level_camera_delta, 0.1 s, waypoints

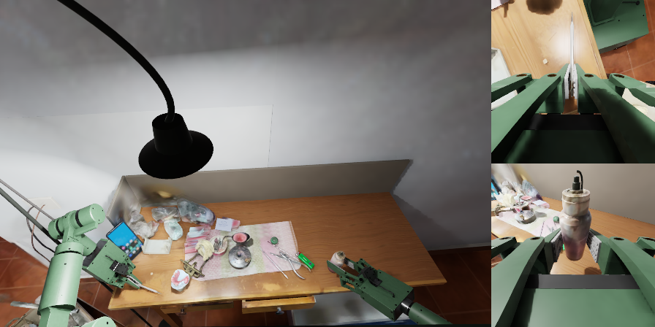R 291 783 325, -49 49 72, 83 0 56, 36. L -396 873 289, 28 96 -9, -29 0 -96, 5. Base. Camera 903, -1 70 71, 100 1 0

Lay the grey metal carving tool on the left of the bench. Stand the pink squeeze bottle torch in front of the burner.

R454511499499500499493 L500500500500500500495 B500500500
